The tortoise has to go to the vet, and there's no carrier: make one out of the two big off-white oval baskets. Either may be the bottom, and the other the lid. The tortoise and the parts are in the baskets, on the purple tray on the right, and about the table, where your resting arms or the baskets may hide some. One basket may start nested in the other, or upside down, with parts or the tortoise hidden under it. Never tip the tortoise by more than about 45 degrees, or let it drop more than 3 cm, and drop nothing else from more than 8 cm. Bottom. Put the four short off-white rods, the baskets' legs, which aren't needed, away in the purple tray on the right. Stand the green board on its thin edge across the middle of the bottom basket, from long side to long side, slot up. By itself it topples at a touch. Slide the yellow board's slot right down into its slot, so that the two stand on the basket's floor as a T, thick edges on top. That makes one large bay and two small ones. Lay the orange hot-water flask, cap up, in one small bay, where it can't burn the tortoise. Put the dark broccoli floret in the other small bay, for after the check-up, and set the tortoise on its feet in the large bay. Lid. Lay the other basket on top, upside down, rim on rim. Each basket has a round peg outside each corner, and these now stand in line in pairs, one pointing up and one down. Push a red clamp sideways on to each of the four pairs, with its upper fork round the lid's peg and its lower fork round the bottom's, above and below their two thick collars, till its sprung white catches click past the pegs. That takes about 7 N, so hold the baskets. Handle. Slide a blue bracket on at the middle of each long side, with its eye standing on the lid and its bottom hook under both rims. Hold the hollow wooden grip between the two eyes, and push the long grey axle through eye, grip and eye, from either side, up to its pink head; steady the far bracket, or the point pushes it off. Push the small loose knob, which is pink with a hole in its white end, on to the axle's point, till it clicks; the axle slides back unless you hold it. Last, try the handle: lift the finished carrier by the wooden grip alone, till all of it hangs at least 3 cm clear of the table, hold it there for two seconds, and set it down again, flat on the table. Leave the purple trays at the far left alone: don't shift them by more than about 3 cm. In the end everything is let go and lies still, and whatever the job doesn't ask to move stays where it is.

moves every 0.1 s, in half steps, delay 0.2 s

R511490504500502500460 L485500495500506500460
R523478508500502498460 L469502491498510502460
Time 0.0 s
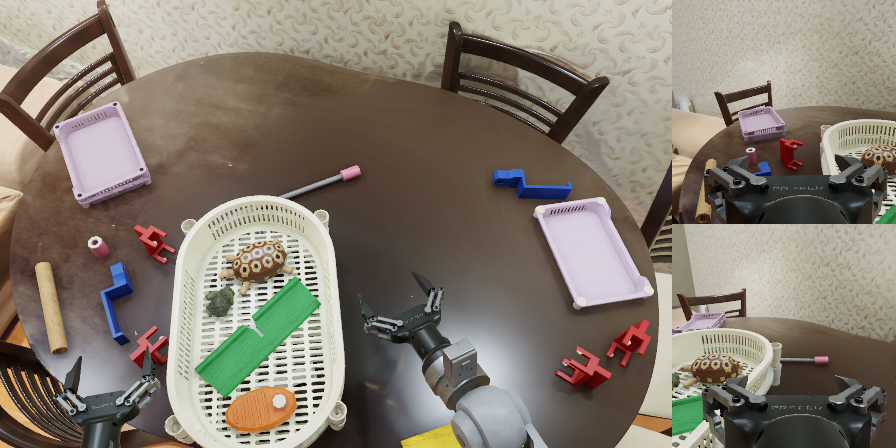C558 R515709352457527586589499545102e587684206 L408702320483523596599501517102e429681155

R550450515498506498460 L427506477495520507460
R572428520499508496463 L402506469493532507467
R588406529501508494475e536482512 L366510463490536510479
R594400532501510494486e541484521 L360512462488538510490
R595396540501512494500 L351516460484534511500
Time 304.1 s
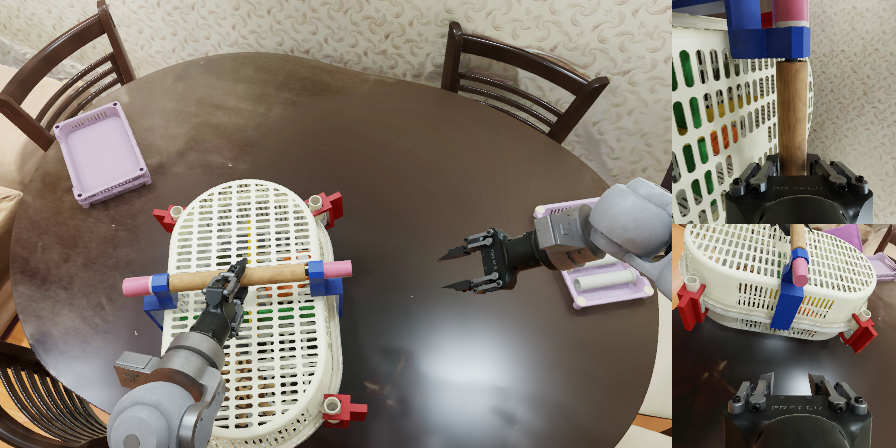C558 R538693347434574513490474596042e633616262 L458691348518543588496410544030e413701205

L499498506510500500490
L499492508510500500490
L499486508510500500490
L501484508510500500490
L500486510510500500490
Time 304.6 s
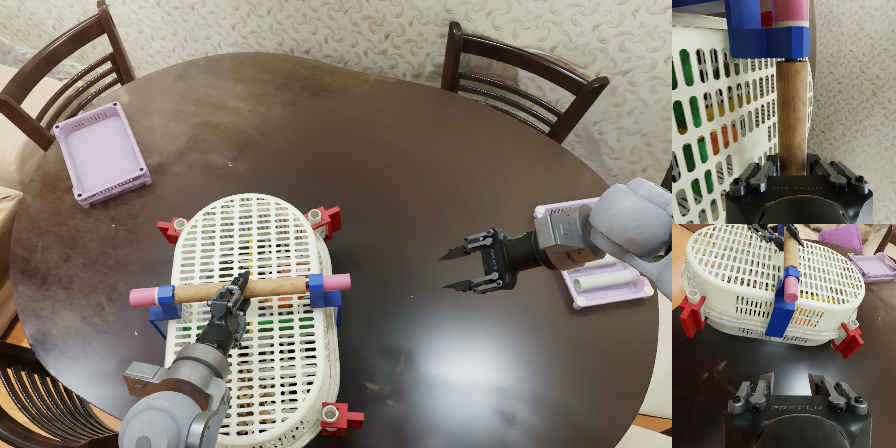C558 R538693347434574513490474596042e633616262 L458700347518544588497411545030e413700200

L498484510510500500490
L499478508508500499490
L499482506508500499490
L499486506508500499490
L499492506
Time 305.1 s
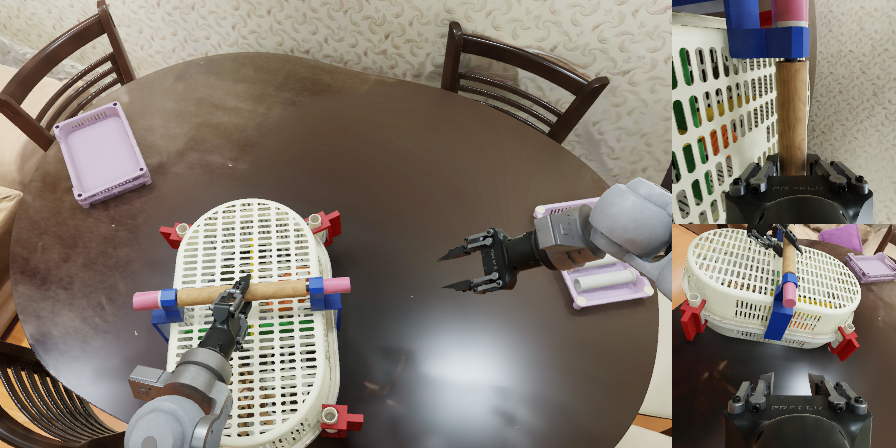C558 R538693347434574513490474596042e633616262 L458703348518542589497410543030e413699198

L499494504
L500498502
L500504502
hold
hold
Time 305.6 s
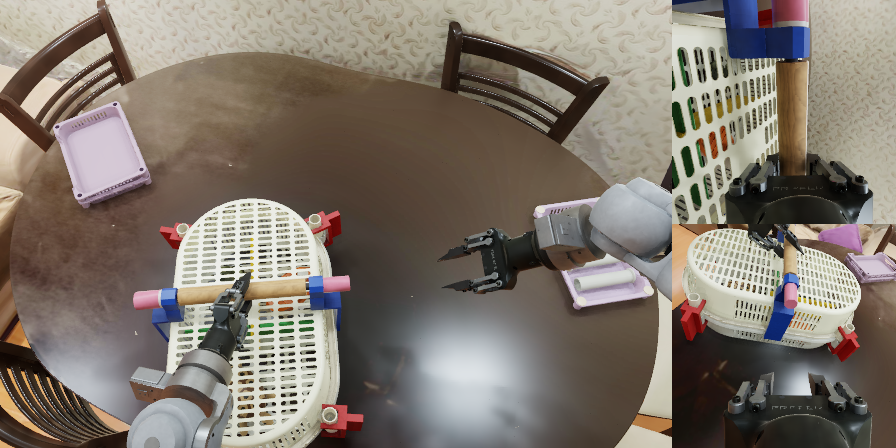C558 R538693347434574513490474596042e633616262 L458703349517539590497408540030e414699197

hold
hold
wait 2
L500498500500500500520
L500498500500500500520
L500500500500500500517
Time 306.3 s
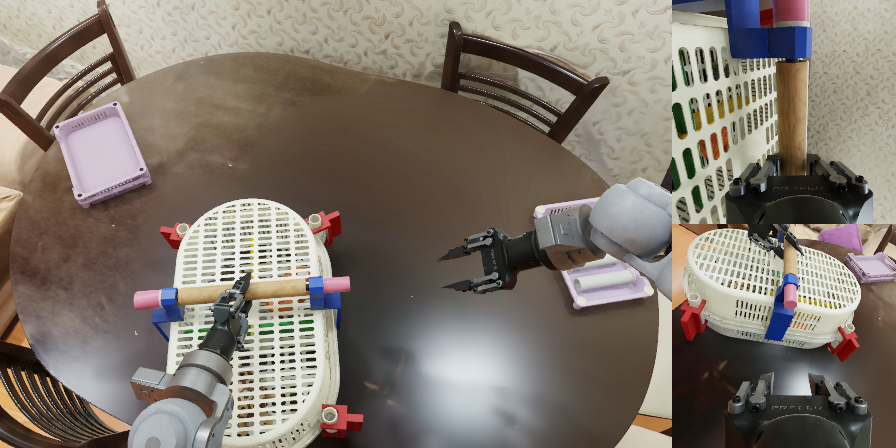C558 R538693347434574513490474596042e633616262 L458703349518539590497408540031e414699197

L500502500500500500505
hold
hold
hold
L496496485
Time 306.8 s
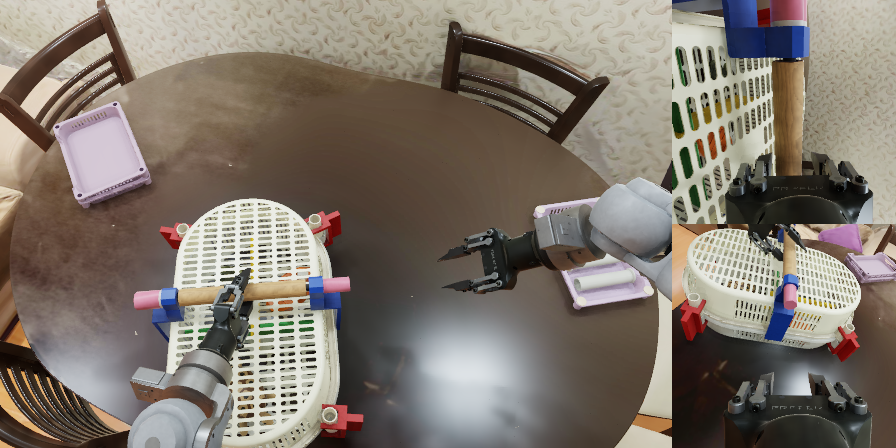C558 R538693347434574513490474596042e633616262 L458703349518538591497408539048e414699196

L495490471
L491476448
L485468433
L481456436
L475446447
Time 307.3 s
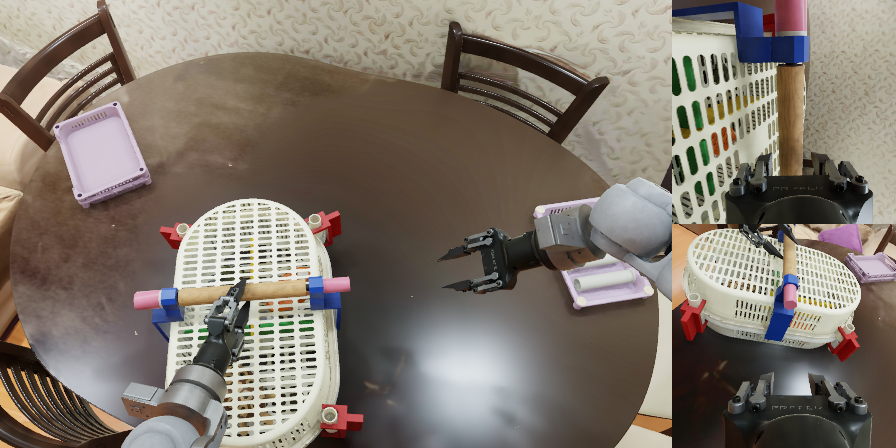C558 R538693347434574513490474596042e633616262 L456700339518539590497408540048e411696190

L464430472
L455420492e482496511
L432416507e478498525
L415420512
L396442515
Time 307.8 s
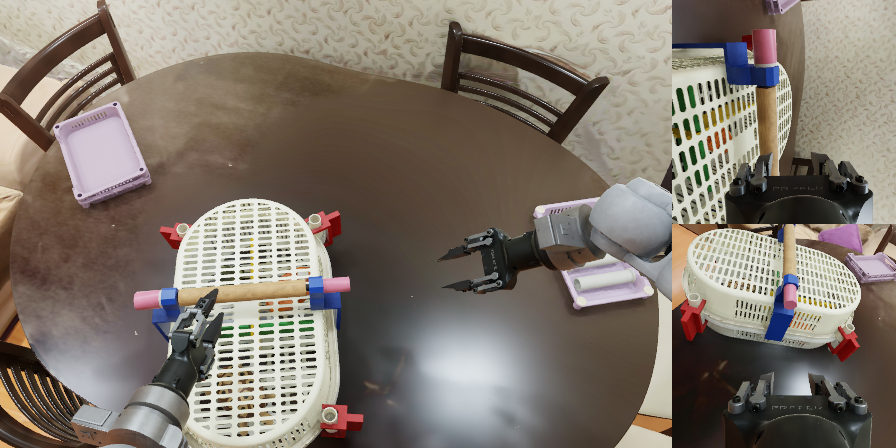C558 R538693347434574513490474596042e633616262 L448686332518540590496409541048e405691183

L388462513
L382502514
L382528514
L395558510
L407572509
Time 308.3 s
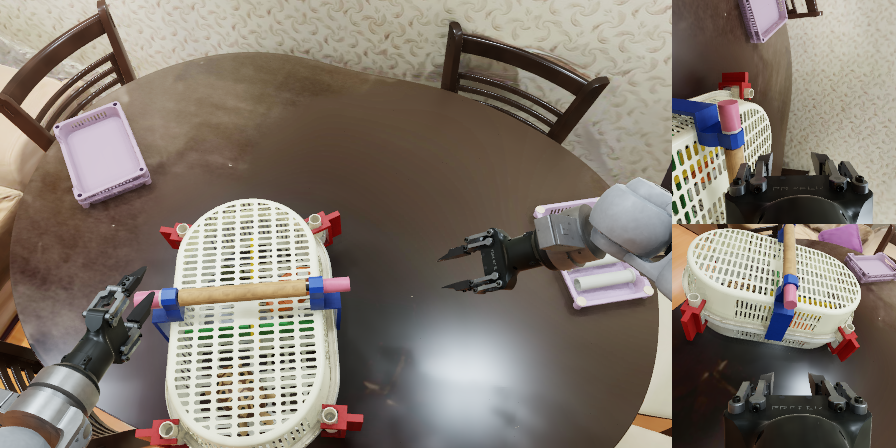C558 R538693347434574513490474596042e633616262 L420677336519538591497408539048e398687184

L434576505e515502486
L449570503e515506492
L469550503
L478534500
L490514500
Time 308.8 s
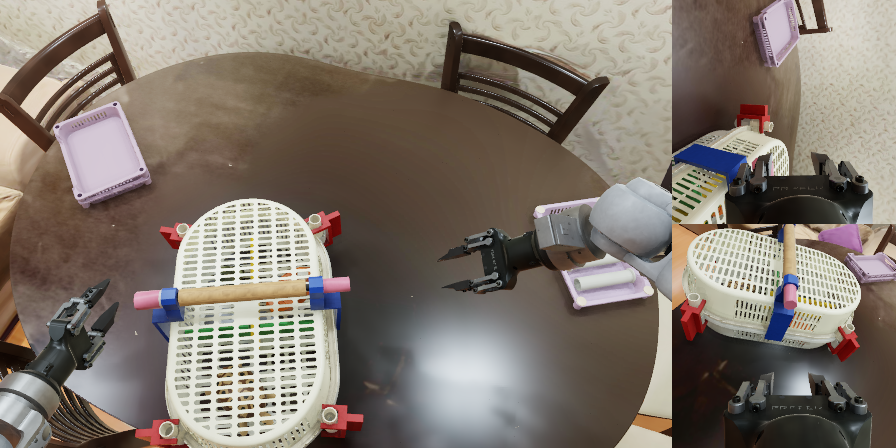C558 R538693347434574513490474596042e633616262 L405693338518538591497408540048e399686180

L496508499
hold
hold
hold
hold
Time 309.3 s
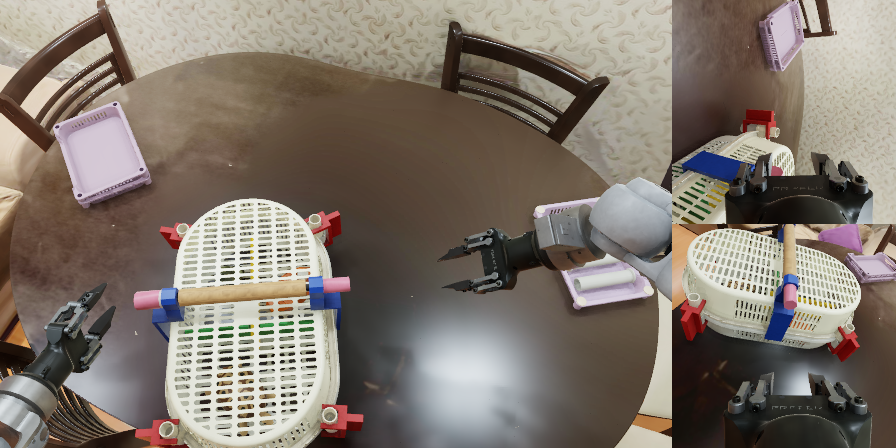C558 R538693347434574513490474596042e633616262 L404694338518539591497408540048e399686180

hold
hold
hold
hold
hold
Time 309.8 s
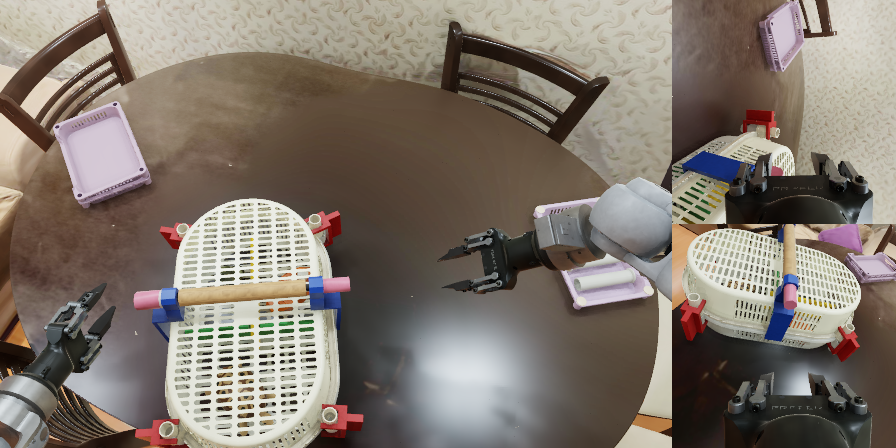C558 R538693347434574513490474596042e633616262 L403694338518539591497408540048e399686180

hold
hold
hold
hold
hold
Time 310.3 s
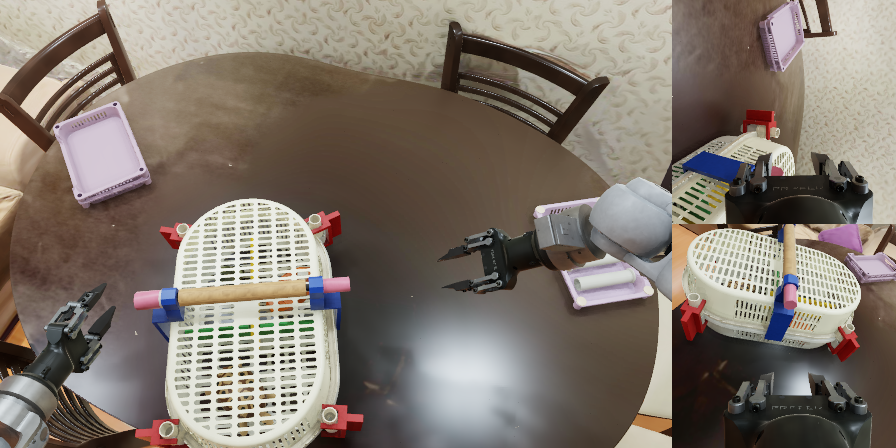C558 R537693347434574513490474596042e633616262 L403694338518539591497408540048e399686180

done
